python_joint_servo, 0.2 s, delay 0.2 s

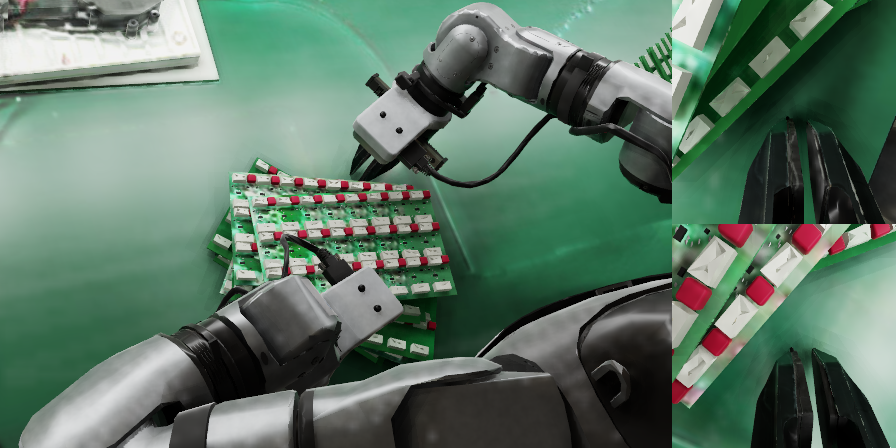R joints -69 -25 68 50 6 -10 68, 298 -47 12, -18 35 -92, 88 47 0, 7. L joints -29 66 -55 -49 -53 66 8, 125 84 12, 11 -38 -92, -95 -32 2, 6. Camera -30 373 724, 33 -44 -84, -33 -88 33
right.servo_j([-1.207, -0.436, 1.194, 0.871, 0.099, -0.173, 1.186])
right.gripper.move(0.007)
left.servo_j([-0.501, 1.157, -0.962, -0.855, -0.924, 1.147, 0.135])
left.gripper.move(0.006)

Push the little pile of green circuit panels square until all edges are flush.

right.servo_j([-1.202, -0.475, 1.195, 0.779, 0.106, -0.104, 1.201])
right.gripper.move(0.006)
left.servo_j([-0.528, 1.157, -0.914, -0.852, -0.995, 1.202, 0.157])
